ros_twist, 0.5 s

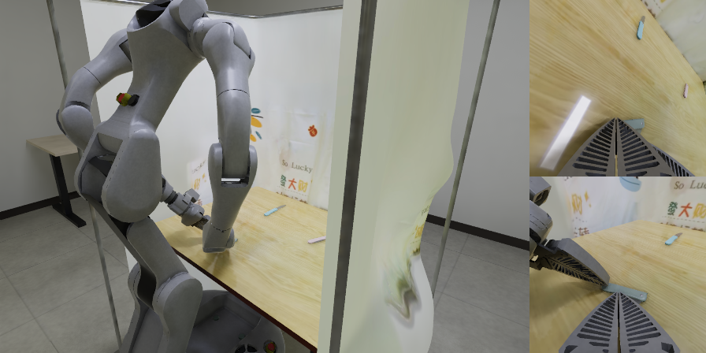R 144 10 27, 62 58 -53, 68 -74 0, 0. L 162 66 23, 56 -39 -73, 23 -77 59, 0. Camera -609 -835 702, 72 60 -34, 64 -77 0

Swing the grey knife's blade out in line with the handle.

right_twist: {linear: {x: 0.016, y: 0.030, z: -0.014}, angular: {x: 0.00, y: 0.00, z: 0.00}}
right_gripper: {position: 0.000}
left_twist: {linear: {x: 0.000, y: 0.000, z: 0.000}, angular: {x: 0.00, y: 0.00, z: 0.00}}
left_gripper: {position: 0.000}
